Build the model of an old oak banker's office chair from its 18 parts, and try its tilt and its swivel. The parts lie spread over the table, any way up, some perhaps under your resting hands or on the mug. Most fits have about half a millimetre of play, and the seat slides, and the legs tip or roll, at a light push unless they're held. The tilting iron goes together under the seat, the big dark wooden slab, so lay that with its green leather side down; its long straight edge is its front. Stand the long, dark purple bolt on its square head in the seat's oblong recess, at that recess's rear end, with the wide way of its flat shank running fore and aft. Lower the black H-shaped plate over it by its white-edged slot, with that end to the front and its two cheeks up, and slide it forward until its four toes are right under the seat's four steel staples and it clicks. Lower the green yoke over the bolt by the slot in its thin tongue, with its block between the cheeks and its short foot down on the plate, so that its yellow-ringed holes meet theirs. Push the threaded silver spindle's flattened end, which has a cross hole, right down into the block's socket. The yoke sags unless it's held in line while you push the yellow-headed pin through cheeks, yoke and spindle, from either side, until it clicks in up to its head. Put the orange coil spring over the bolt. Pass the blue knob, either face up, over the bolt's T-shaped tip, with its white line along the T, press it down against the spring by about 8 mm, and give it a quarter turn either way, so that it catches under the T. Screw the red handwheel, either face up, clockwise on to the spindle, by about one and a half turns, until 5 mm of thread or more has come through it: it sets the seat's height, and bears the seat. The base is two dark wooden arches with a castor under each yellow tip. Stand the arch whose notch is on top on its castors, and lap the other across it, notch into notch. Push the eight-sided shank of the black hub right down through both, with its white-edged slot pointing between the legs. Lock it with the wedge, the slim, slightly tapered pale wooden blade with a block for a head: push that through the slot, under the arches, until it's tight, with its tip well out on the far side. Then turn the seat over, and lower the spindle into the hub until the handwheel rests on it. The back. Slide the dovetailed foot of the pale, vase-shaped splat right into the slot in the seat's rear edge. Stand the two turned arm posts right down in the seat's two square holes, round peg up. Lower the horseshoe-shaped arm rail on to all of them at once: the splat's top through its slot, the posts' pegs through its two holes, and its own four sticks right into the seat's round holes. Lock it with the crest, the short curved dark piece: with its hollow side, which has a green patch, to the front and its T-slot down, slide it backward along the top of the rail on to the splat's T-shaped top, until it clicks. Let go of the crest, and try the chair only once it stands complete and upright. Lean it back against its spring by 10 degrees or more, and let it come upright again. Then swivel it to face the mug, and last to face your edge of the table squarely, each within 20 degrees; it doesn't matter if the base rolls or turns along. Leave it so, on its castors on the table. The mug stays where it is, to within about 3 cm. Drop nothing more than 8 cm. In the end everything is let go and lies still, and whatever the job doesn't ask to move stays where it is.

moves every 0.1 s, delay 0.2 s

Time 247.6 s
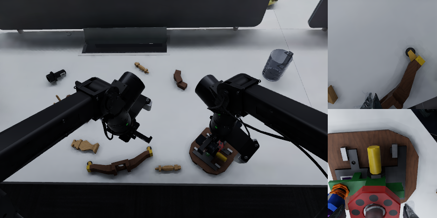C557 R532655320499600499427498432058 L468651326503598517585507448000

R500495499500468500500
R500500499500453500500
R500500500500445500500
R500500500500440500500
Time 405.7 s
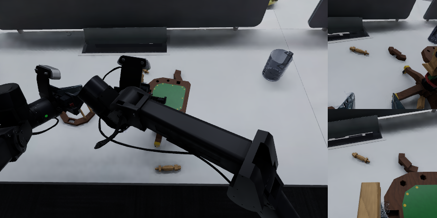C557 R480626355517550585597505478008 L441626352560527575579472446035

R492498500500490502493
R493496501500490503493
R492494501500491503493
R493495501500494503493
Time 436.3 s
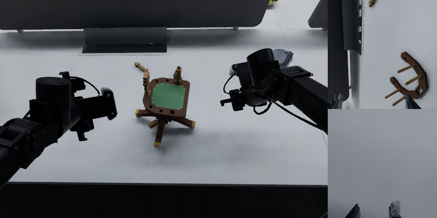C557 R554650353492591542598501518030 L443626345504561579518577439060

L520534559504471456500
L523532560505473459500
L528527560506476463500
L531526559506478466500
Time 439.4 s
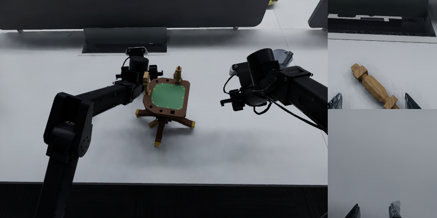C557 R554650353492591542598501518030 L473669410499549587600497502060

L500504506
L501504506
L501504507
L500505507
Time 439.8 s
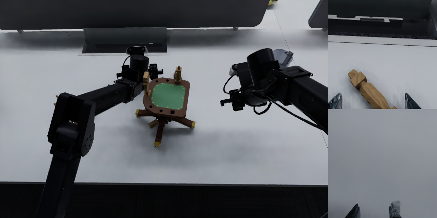C557 R554650353492591542598501518030 L473671413499549587600497503060

L500505505
L500503503
hold
hold
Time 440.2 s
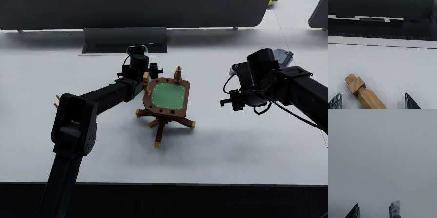C557 R554650353492591542598501518030 L473672415499549587600497503060

hold
L501500501500500500460
L500500500500500501460
L500500500500500501460
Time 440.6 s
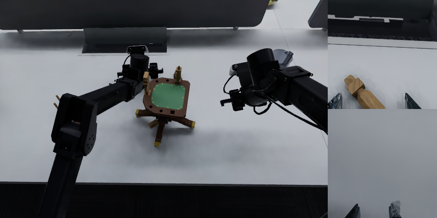C557 R554650353492591542598501518030 L473672415499549587600497503054

L500501500500500500471
L499500500500500500484
L499500500500500500486
L500500500500500500486
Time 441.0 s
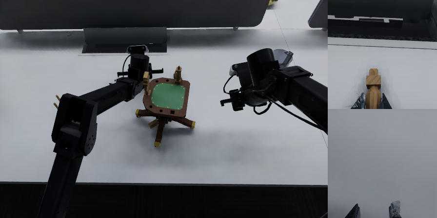C557 R554650353492591542598501518030 L473672415499549587600497503015

L500501500500500500486
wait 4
L500491500
L500482500
L490476496499501502490
L481470493500503504490
L467464484500507510490
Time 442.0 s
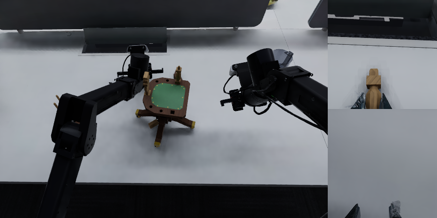C557 R554650353492591542598501518030 L473671415499551586600498502015

L457463476498510515490
L457457468498515520490
L459454463497518524490
L466456456496523529490
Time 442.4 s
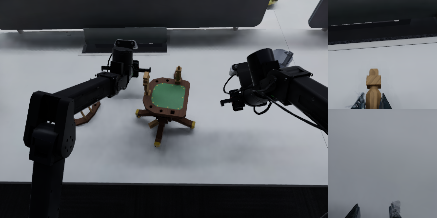C557 R554650353492591542598501518030 L460659407500554584599511493015

L470460452495526532490
L478462447495530536490
L482462444494533538490
L489464442494536541490
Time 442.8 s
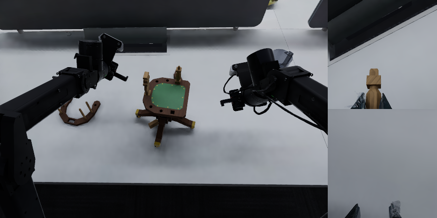C557 R554650353492591542598501518030 L446642391503559581584542466015

L495466441494538542490
L504472441494540542490
L511475442493542541490
L518478445494543540490
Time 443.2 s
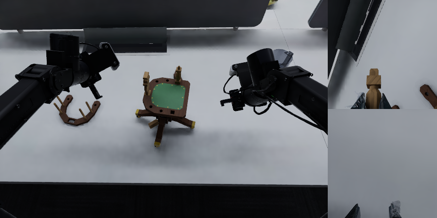C557 R554650353492591542598501518030 L443626371506567574534568435015

L521479448495543540490
L529483451496543539490
L534486454496544538490
L542492458497544537490
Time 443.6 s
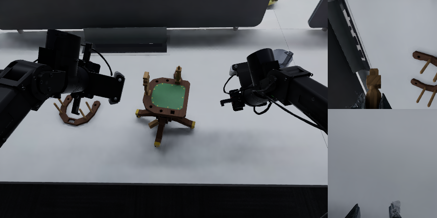C557 R554650353492591542598501518030 L451616352509576564463562431015

L547496462497544537490
L555505469497542535490
L559510475497540532490
L556515485497533526490
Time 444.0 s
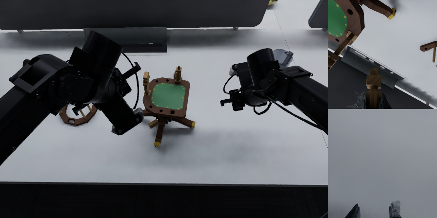C557 R554650353492591542598501518030 L470612338509583556411532467014

L552518493498527521490
L541519500499518515490
L532517503499513512490
L521513503500508508490
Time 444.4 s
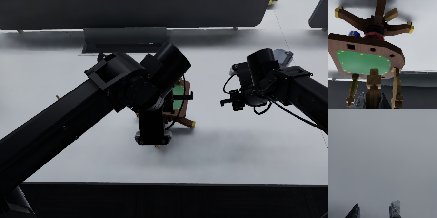C557 R554650353492591542598501518030 L493617334506587549400503506014

L513510503500505505490
L505504502500502503490
hold
L498500499
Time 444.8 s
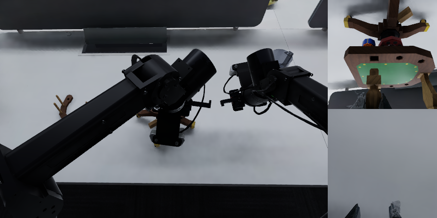C557 R554650353492591542598501518030 L502622335504588548401496516014

L497501498
L497501498
L497501498
L497501498
L497501498
L498501499
hold
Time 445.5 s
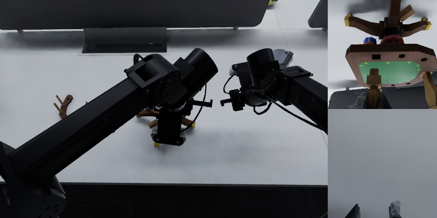C557 R554650353492591542598501518030 L502622336504588548401495516014

hold
hold
L499503500
L499506499
L500505500
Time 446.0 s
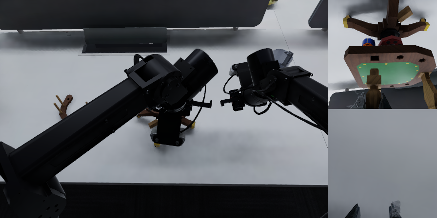C557 R554650353492591542598501518030 L502623336503588548401494516014

L501502501502500498490
L501503500502500498490
L501502501
L502499501
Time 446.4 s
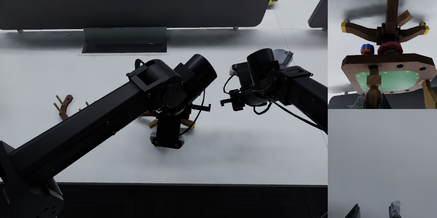C557 R554650353492591542598501518030 L502626335502588548402494516014

L501497501
L501497501
L501497500
L501497500
L501498501
L500498501
L500497501
L500498501
L500498501
L500498501
L500498501
L500496501
L500495501
L500496501
L500498500
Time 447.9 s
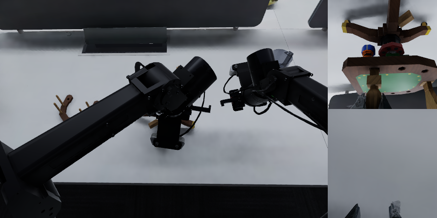C557 R554650353492591542598501518030 L502626335503587548402494516014

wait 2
L499501500
L499503500
L500505500
L500505501
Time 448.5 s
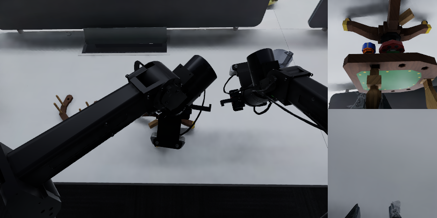C557 R554650353492591542598501518030 L502626335503587549402494516014

L500504501
L500503501
L500504501
L501504500
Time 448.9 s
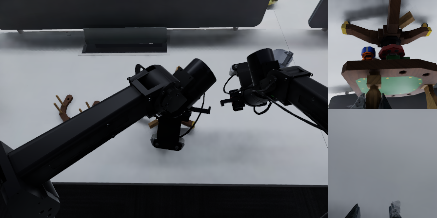C557 R554650353492591542598501518030 L502628335503587548402494516014

L501504500
L500504500
L500503500
L500503500
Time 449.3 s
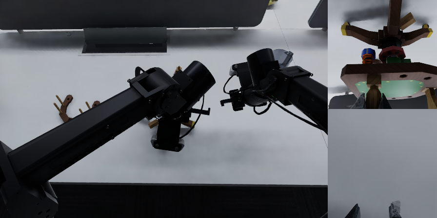C557 R554650353492591542598501518030 L502629335503587549402494516014

L501502500
L500500500
hold
hold
hold
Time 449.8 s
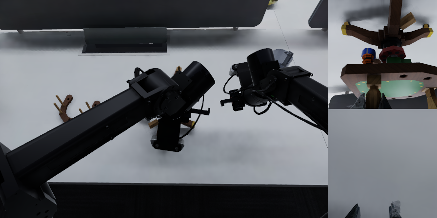C557 R554650353492591542598501518030 L502629335503587549401495516014

hold
L501501500500500500518
L501501500500500500518
L501501500500500500514
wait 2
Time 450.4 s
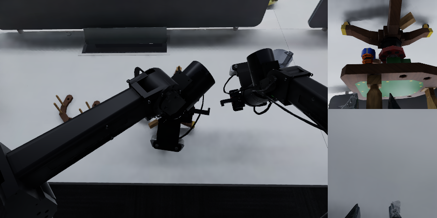C557 R554650353492591542598501518030 L502629335503587549402495516029

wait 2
L499492496
L499484491
L497479486500500500506
L495477482499500500506
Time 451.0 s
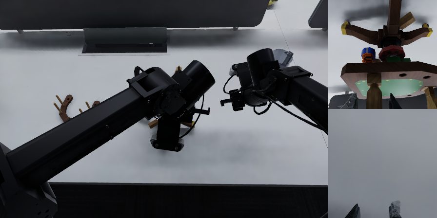C557 R554650353492591542598501518030 L502627335503587549402494517030

L482477473497493495500
L471479466496487491500
L457490465491474481500
L450501469487463472500
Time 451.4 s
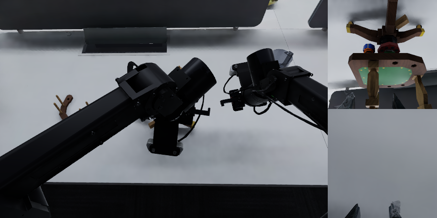C557 R554650353492591542598501518030 L498619328504587548401498513036

L449512481485456467500
L454517491486454465500
L459523499486455464500
L462524504487456463500
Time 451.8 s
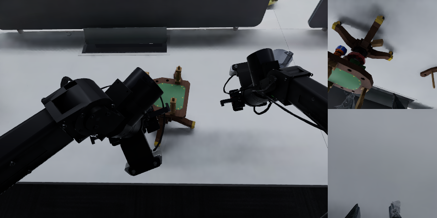C557 R554650353492591542598501518030 L479620317512591541410527467036

L464525509488456462500
L465526513489457461500
L466528518490458460500
L467528522491459460500
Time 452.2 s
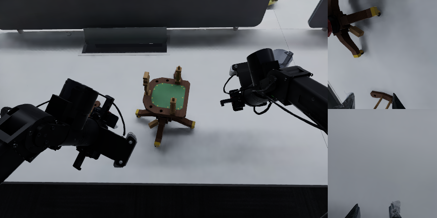C557 R554650353492591542598501518030 L460631318528588540462548421036

L468530527492461458500
L467531531493462457500
L467532537495464457500
L467532542497467458500
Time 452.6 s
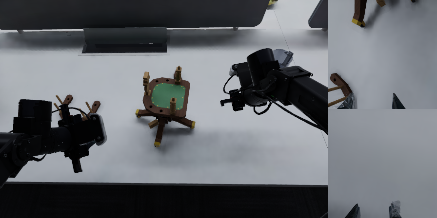C557 R554650353492591542598501518030 L445645325542576550532539414036

L470530545499474464500
L473526545501480469500
L481518540503489481500
L486514534504495490500
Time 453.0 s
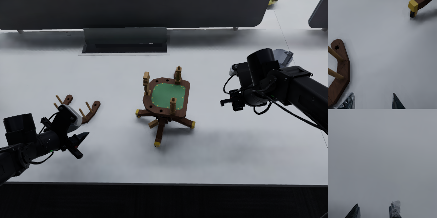C557 R554650353492591542598501518030 L431660339548558566577508437036

L493506526504500495500
L496504519504501497500
L500499510503502498500
L502497504502502498500
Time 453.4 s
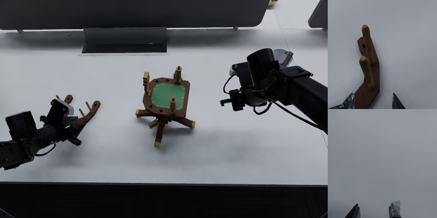C557 R554650353492591542598501518030 L424668351548552571583500444036

L503496500
L503497499
L503498499
L503498499
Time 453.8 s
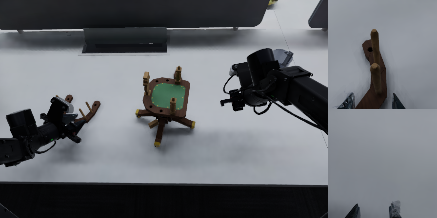C557 R554650353492591542598501518030 L424668353548551571583500444036

L503498499
L503497499
L504497499
L504498499
L504498499
L503497499
L503497499
L508502504
L511505508
L510504508
L507502508
L506501508
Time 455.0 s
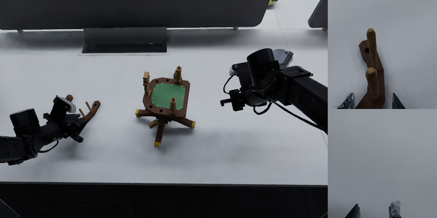C557 R554650353492591542598501518030 L426670354550551571582499443036

L506502507
L505501505
L505501505
L505501506
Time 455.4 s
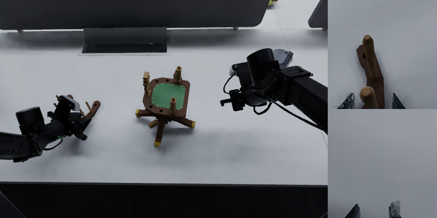C557 R554650353492591542598501518030 L427671356550550571582499443036

L505501507
L505500505
L503499503
L502498502
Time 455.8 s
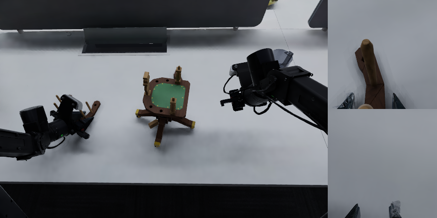C557 R554650353492591542598501518030 L428672358549550571582499443036

L502498501
L502498501
L502498501
L502498500
L501498500
L501498500
L502498500
L502498500
L502498500
L502498500
L503498500
L503497501
L503497501
L503497501
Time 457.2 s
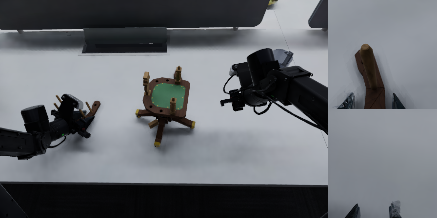C557 R554650353492591542598501518030 L429672359549550571582500443036

L502498500
L501498500500500499464
L501498501500500499464
L501498500500500499477
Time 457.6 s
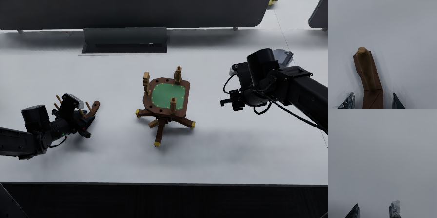C557 R554650353492591542598501518030 L429672359550550571582500443029

L501499499500500499481
L501499499500500499481
L501499499500500499481
hold
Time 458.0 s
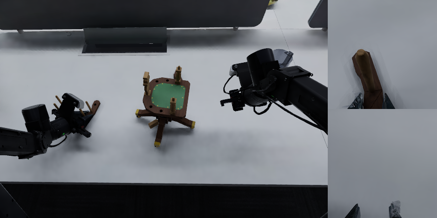C557 R554650353492591542598501518030 L430672359550550571582500443019

hold
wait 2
R493495493500501502510 L501490499
R486490487500501503510 L501481499
R475478474498502509506 L500468496501501501490
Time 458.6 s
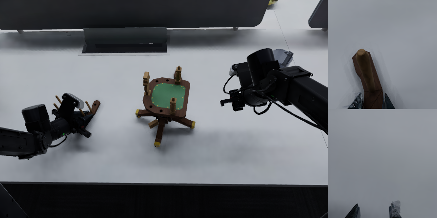C557 R554650353492591542598501518032 L430671359550550571582499443019

R468470465497503513500 L500460492501503502490
R465465454494503519500 L510453482511516510490
R464464448492504522500 L521451472519529517490
R466464444488504524500 L533458468528539522490
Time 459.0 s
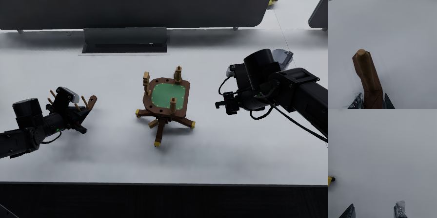C557 R545641343482590540598512517040 L430659357550549571581502441019

R466465443486505525500 L539467468532542523490
R469468444483504525500 L543476469536542522490
R470471446482504525500 L544479470539542520490
R474481453482503521500 L546483471543540518490
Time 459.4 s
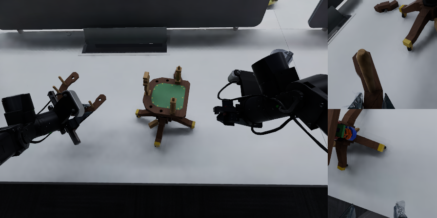C557 R534628323458586530591541508040 L441645346568544559544541420019

R476488459483502518500 L548487471544539515490
R483499473486501513500 L551490472546537512490
R488505483490501509500 L552492473548536510490
R493504492495500505500 L556495472551534507490
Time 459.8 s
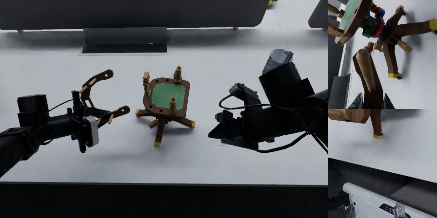C557 R525621307439578515578562494040 L459640336584536541493581442019

R496500497499500503500 L558496473552533504490
R497498499 L563501474551530501490
R498498499 L565503474551527499490
R498498499 L566506476546522496490
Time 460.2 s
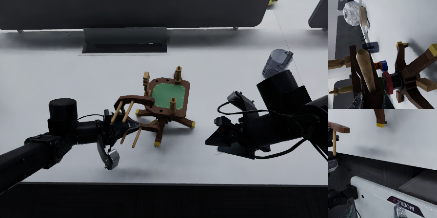C557 R523623304436576511575565489040 L481639326594526520472596505019

R498498499 L566508480542517495490
R498498499 L562510483531510495490
R498498499 L559509486522505496490
R499498499 L549507491513501497490
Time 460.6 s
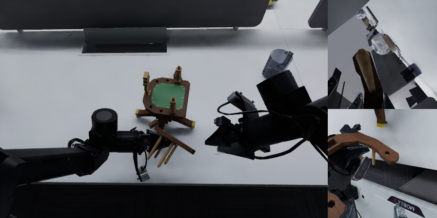C557 R523623304436576511575565489040 L506643316598518503484580558019

R499498500 L541506494507499497490
R499499500 L529505497504498498490
L521503500502497499490
L511500502
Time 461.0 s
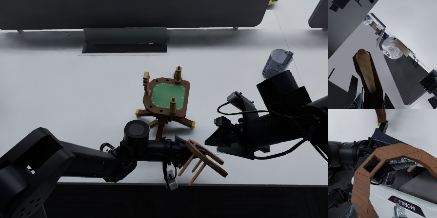C557 R523622304435576511575565489040 L524648311599516501488571570019

L505498503
L502498503
L501498503
L501498503
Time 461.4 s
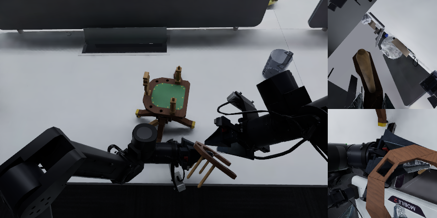C557 R523622304435575511575566489040 L528649311599516502487570570019

L501498503
L501498503
L501498503
L501498502
L501499502
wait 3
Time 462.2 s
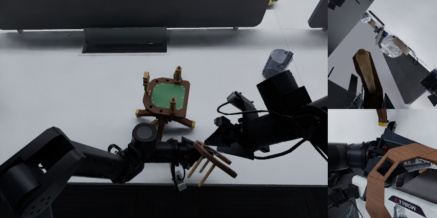C557 R523622304435575510574566489040 L528648311599516503487570571019

hold
R494506500499501500500
R489510500498501501500
R491511500498502500500
R493510502
R494510503
R495510503
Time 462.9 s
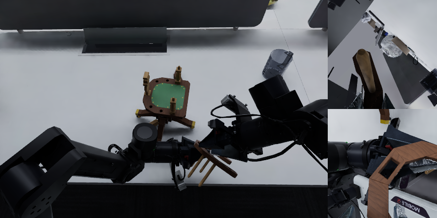C557 R519625303434574509573567488040 L528648311599515503487570571019

R497508502
R497507502
R497508502
R497509502
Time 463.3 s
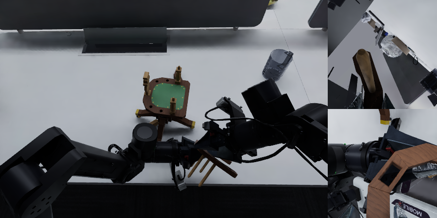C557 R517627303434574510573567488040 L528648311599515503487570571019

R497508502
R499505502
R500503501
R501502501
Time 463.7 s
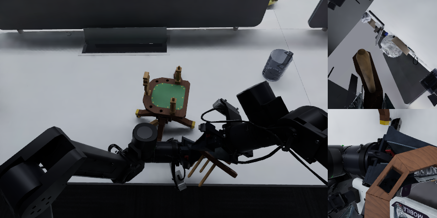C557 R516629304434575510574567488040 L528648311599515503487570571019

R501502501
R501503501
R501502500
R501502500
R501502500
R501502501
R501502501
R501502500
R501502500
R501502501
R502503501
R502504501
R501503501
R501503500
R501502501499501499461
R502503501499501499461
